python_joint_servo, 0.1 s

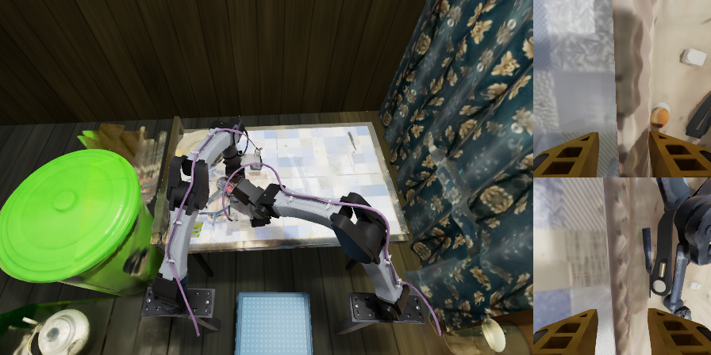R joints 58 123 93 -40 11 -44, 283 85 46, 34 18 -92, 92 14 36, 35. L joints -15 142 122 -72 12 68, 445 156 22, -8 -19 -98, -99 -12 11, 34. Camera -141 28 926, 54 3 -84, 3 -100 -1
right.servo_j([1.020, 2.151, 1.624, -0.703, 0.196, -0.765])
right.gripper.move(0.035)
left.servo_j([-0.263, 2.470, 2.130, -1.263, 0.206, 1.181])
left.gripper.move(0.034)

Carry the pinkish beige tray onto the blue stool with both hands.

right.servo_j([1.003, 2.186, 1.611, -0.645, 0.180, -0.775])
right.gripper.move(0.034)
left.servo_j([-0.277, 2.418, 2.066, -1.206, 0.205, 1.167])
